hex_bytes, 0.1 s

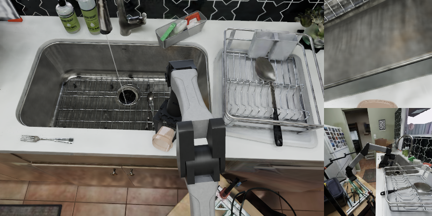R 11 719 258, -16 94 -31, 89 0 -45, 55. Camera 1001, 0 89 45, 100 0 0

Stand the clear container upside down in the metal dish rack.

8008008008008008005C5
